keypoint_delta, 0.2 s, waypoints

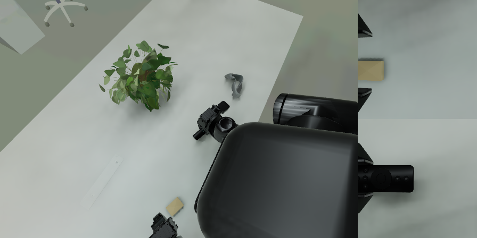R 141 901 313, 1 100 1, 65 0 -76, 37. L -54 818 -133, 0 100 0, -65 0 76, 71. Camera 954, 0 92 39, 100 0 0

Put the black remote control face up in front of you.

R473500387521500468478500529 L500500500496500503503500497
